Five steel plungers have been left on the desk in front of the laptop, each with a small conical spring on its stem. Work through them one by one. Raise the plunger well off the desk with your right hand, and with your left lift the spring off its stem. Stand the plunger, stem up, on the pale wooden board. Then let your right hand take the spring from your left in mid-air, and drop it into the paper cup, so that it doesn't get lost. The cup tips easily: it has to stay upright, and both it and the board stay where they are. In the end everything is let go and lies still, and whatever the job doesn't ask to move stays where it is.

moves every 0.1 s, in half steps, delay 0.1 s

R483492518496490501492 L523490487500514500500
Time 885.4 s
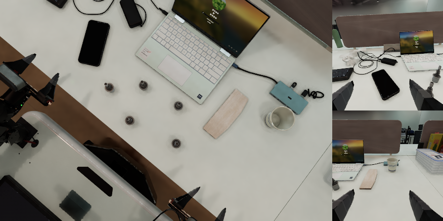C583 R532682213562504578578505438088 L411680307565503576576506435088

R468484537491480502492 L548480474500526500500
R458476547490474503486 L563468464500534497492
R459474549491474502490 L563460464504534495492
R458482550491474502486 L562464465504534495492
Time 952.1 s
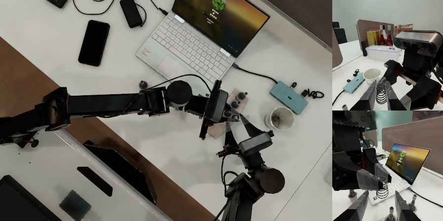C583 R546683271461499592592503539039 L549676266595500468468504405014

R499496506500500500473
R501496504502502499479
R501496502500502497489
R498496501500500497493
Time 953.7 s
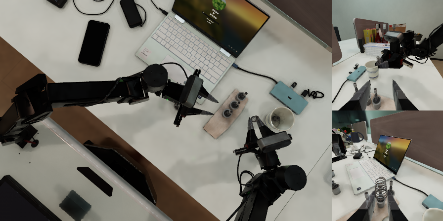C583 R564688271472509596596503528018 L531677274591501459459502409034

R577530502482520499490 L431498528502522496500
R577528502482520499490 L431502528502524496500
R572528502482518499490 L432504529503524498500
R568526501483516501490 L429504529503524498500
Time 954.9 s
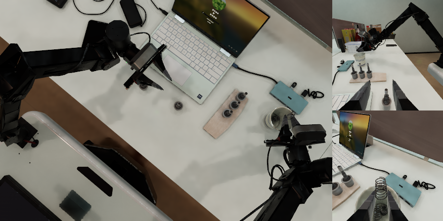C583 R593696272495528596600502504021 L500680291573500432432503427034

R499504498498500501522 L498498497
L498498497
R474502499 L498498497
R449502499
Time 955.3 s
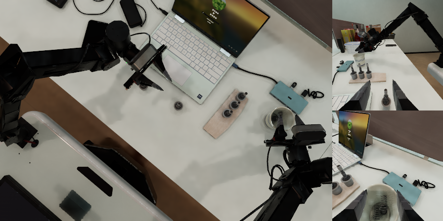C583 R592697272495529596600503504047 L500680291573500432432504427034

R434496500500502500500
R429488506
R432490504
R433492501502504499500
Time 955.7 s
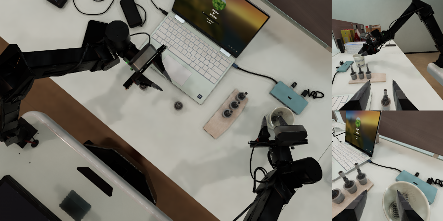C583 R579698272495530595600504504047 L499680290573500431432504427034

R433494501
R431492502502506499500
R431494502
R432494504
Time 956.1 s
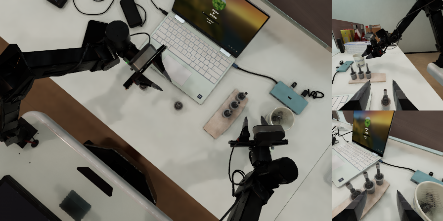C583 R565698271496531595600504503047 L499680290573500431431504427034

R434494503
R433494501502506499500
R433494501502506499500
R433496501
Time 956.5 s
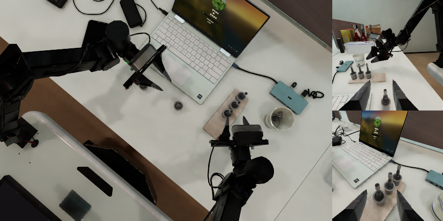C583 R551698272498531595600503501047 L499680290573500431431504427034

R434496503
R433496501503506500500
R431494502503506500500
R433494501501506502500
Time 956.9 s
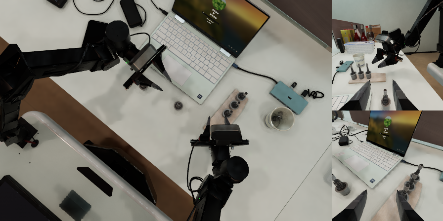C583 R537699272499532595600503500047 L499680290573500431431504427034

R434496503501506502500
R436498501500506500500
R440498501502506499500
R450496500503506500500
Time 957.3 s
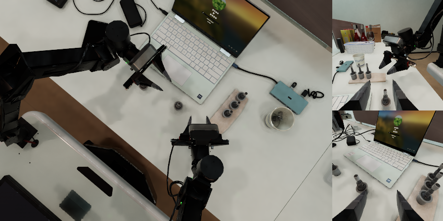C583 R523699272500533595600503499047 L499680290573500431431504427034

R460496500503506500500
R480494500
R486494501
R483496501
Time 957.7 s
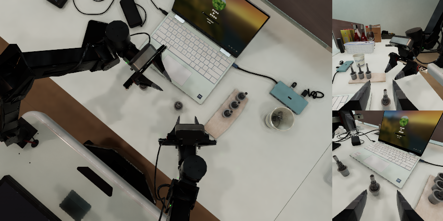C583 R515699272502533595600502498047 L499680290573500431431504427034

R480496500
R484496502
R488496501
R487496500
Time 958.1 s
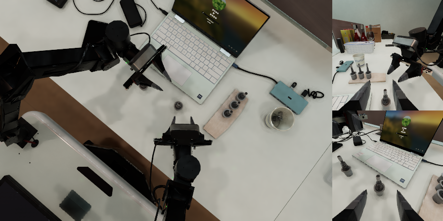C583 R512699272502533595600502497047 L499680290573500431431504427034

R487496500501504502500
R488496501
R494498502
hold
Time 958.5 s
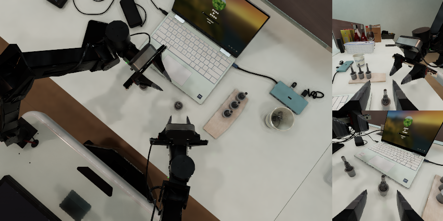C583 R509699272502533595600502497047 L499680290573500431431504427034

hold
hold
hold
hold
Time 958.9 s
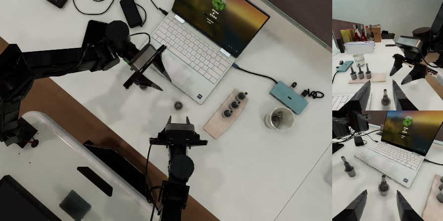C583 R509699272503533594600503496047 L499680290573500431431504427034

R503520513
R502544526
R501558534
R502554539
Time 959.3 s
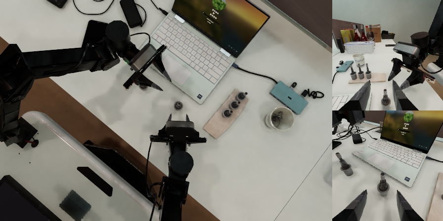C583 R509705275503533594600503496047 L499680290573500431431504427034

R502550539
R502548536
R503540530
R504536525
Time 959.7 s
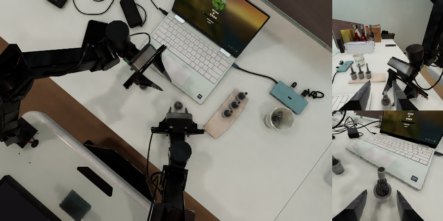C583 R509715281503533594600503496047 L499680290573500431431504427034

R502524519
R500520513
R500508507503500500492
R501506502501500502492
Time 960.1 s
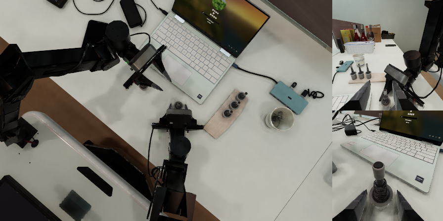C583 R509720285503532595600503496045 L499680290573500431431504427034

R500502500501500502460
R500502500500500500460
R502476499500500500474
R502452499500500500475
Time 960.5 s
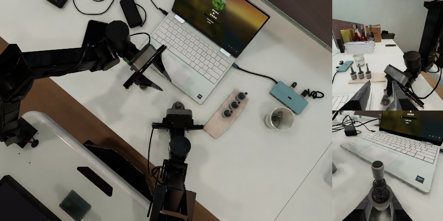C583 R509720285503532595600503496025 L499680290573500431431504427034

R501424502502500499475 L510500490
R500414503503500500475 L520500480
R501418502 L526500475
R501426502 L528504481
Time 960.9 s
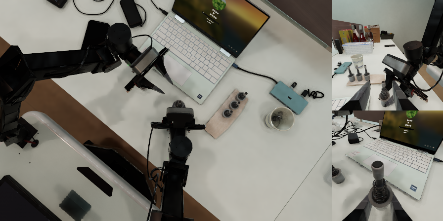C583 R509709284503532595600503495025 L500679288572500431431504428034

R501432502 L526508485
R501440502 L523508490
R501450502 L518506491
R502458503 L517506492
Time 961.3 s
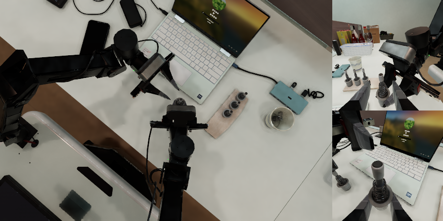C583 R509697284503533594600504495025 L505679284572500430430505428034

R501470504 L512508499
R501478504 L513508497
R501484504 L515508493
R501484504 L517506492
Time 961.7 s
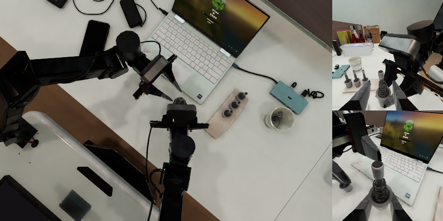C583 R509695284503534594600504495025 L507679282572500431431505428034

R501482504 L516506491
R501482504506500498490 L517508492
R501484504 L517508492
R501490504 L514508495
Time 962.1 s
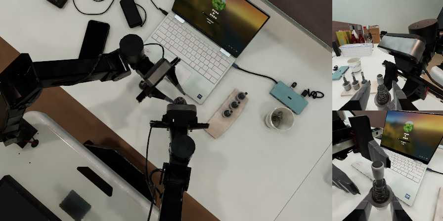C583 R509694284503533594600504495025 L509679280572500430431505428034

R500492503 L509506498
R501496502 L505506504
L504508505
L504506505
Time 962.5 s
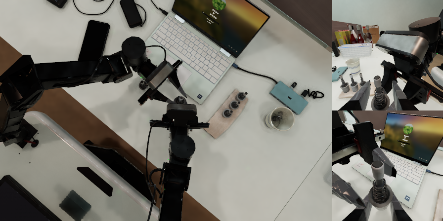C583 R509693285503532595600504495026 L510679279572500430430505428034

L504506505
L502502503
hold
hold
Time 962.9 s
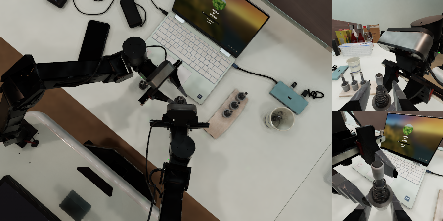C583 R509693285503532595600504495026 L511680279572500431431504428034

hold
L501500502500500500495
L501500502500498500495
hold
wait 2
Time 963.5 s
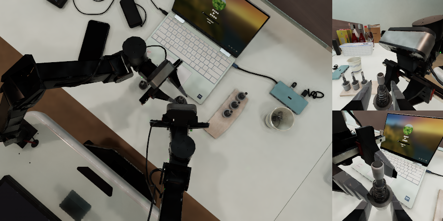C583 R509693285503532595600504495026 L511680280573500431431504427030

hold
L500500500500500500479
L500498500499500498479
L500498500499500498488
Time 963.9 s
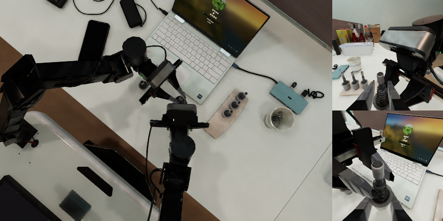C583 R509693285503532595600504495026 L511680279573500431431504427020

L500500500500500500495
L500502500500500500495
L500502500500500500495
L500494500
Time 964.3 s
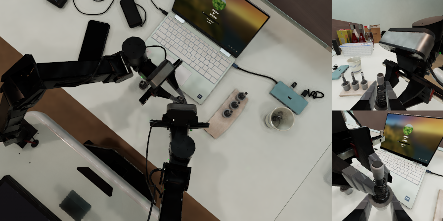C583 R509693285503532595600504495026 L511680279573500431431503427014

L500488500
L500482500
L500474500
L500466500
L500464500
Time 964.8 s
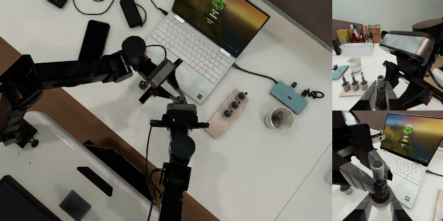C583 R509693285503532595600504495026 L511678279573500431431503427014

L500456500
L500450500
L500442500
L500440500
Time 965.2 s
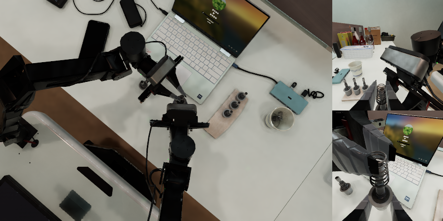C583 R509692285503532595600504495026 L511671280573500431431503427014

L489460509
L477480520
R519512488 L478498524
R537522476 L486504521
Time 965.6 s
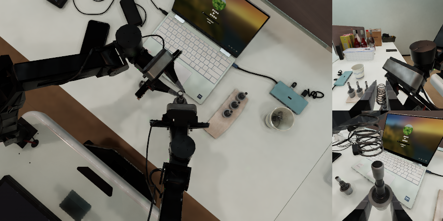C583 R510693285503532595600504496026 L509666282574500432432503426014

R550530467499504498490 L507502500502498499490
R547532466499506498490 L525504486502494499490
R546530468500506500490 L537506482500486500504
R547530469500506500490 L540506480500480500500
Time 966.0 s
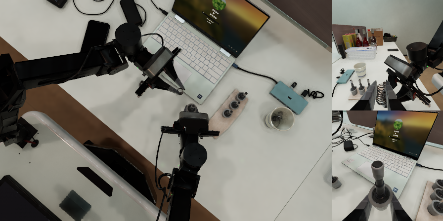C583 R519697279507532594600504491026 L511667283575500434434503425014

R548530468500506500490 L538504484500476497500
R547530469500506500490 L538506484500474497490
R545530470500506500490 L538502484500474497490
R547530472500506500490 L538500484499474498504
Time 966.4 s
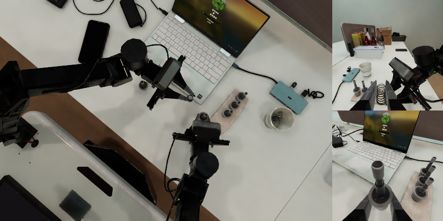C583 R529703273513532594599504485026 L518669279584500446446504416014

R527520482 L524498492499484498500
R523520487500502500490 L519498495499484498500
R526520491500502500490 L521500494499484498490
R529524488499504498490 L522502493500484500490
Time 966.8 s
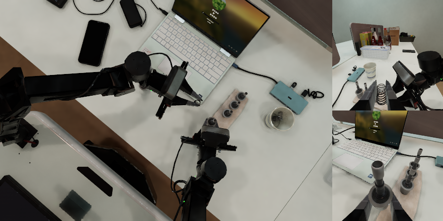C583 R536706270517532593598504481026 L522669276590500456456503410014

R520514493 L516500491502492499504
R514508502 L512500496502492499500
R512510506 L512500499499490498500
R512512506 L513498497500490497500
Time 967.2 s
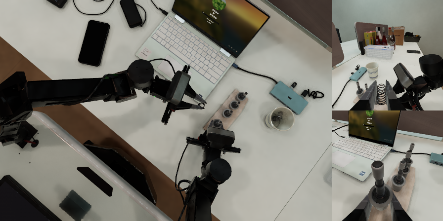C583 R541709269519532593598503479026 L525670275592501462462503408014

R510512503 L512498493500494497490
R510510503500500500490 L511500494502494499490
R510510503 L510496497500494497504
R509510506 L510494497500494497500
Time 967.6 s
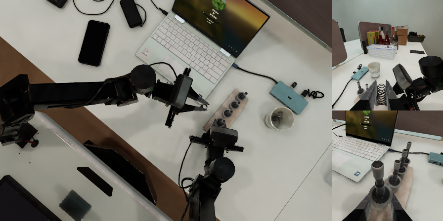C583 R543710270520532593598503478026 L527671274594501465465503406014

R507508502 L509494498
R500506500 L504494499500498497490
R497504500 L502494499
R497504500 L502494499499498498504
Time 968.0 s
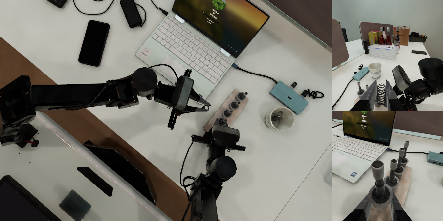C583 R545711270520532593597503478026 L528671273595500467467503406014

R497504500 L500494500
R496504498 L501494502
R497504500 L500496500
L500496500502500499490
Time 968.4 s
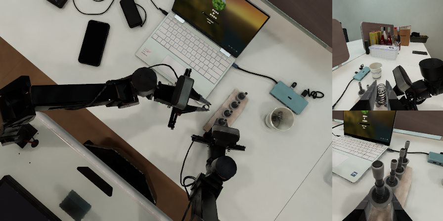C583 R545711270520532593598503478026 L528671273595500468468503405014

hold
L500498500500500500504
hold
R500510500
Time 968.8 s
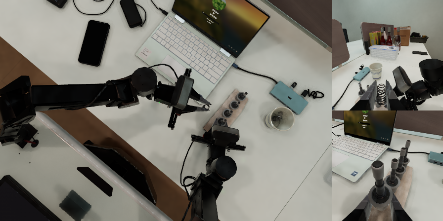C583 R545712270519532593598503479026 L528671273595500468468503405014

R502520503 L500498500500500500490
R502526503
R504522505 L500498500500500500504
R504514505
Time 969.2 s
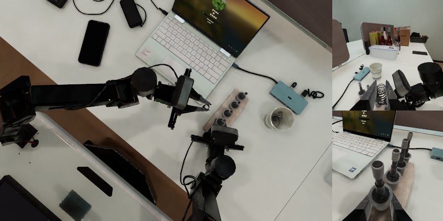C583 R545716270519533593598503479026 L528671273595500468468503405014

R502510503
R501504502 L512500496
L524502492500500500490
R503500500500500500517 L531510488
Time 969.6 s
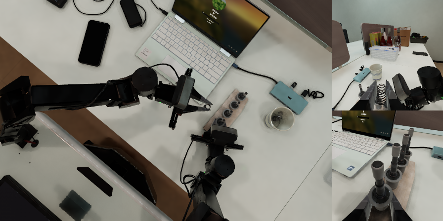C583 R545718271519532593598503479026 L529669273595499468468504405014

R502500499500500500517 L533520487500500503504
R498482484498500501515 L533518490
R493470468 L533516490
R498452464500496503500 L533518490
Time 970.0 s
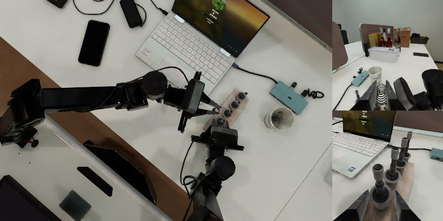C583 R545715269519531593598503479041 L535670271595499468468504405014

R500448467501492502500 L533518490500500503490
R502452476505480504500 L533518490
R502458486511470504500 L533520490500500503504
R504462495514464505500 L533522490
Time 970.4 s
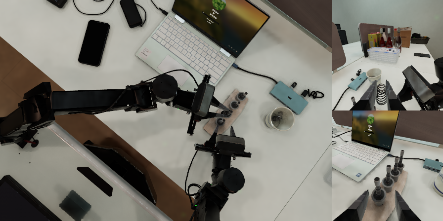C583 R546703265512526596599503487041 L542671269595498468468504405014

R503458500515462503500 L533524490
R501460504514462505500 L533522490500500503490
R502462506515464506500 L531524491
R497464510512466506500 L520520493500500503504
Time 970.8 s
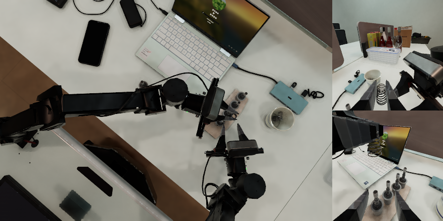C583 R548693266490514599599503510041 L548673267595499468468504405014

R496470511512470506500 L508516497
R494476509509476506500 L503508500
R495490504503486508500 L501508502
R496490505502490506500 L501508502
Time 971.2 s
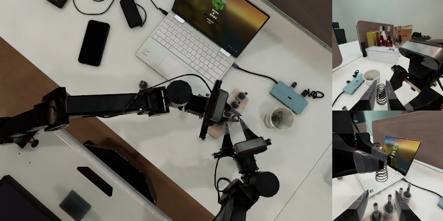C583 R547687268473505596596502527041 L549674266595499468468504405014

R496492508502490506500 L501510502500500500490
R497492510502488506500 L500506500
R494492509502488506500 L500502500500500500504
R494494509502490506500
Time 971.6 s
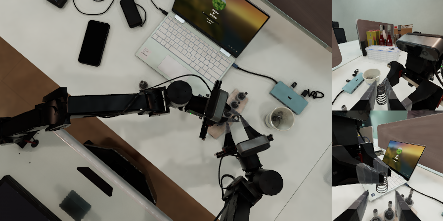C583 R547684270466502594594501534041 L549676266595500468468503405014

R496492508504490505500
R498496507501494504500
R497500502 L500498500500500500490
R498504501496500505500
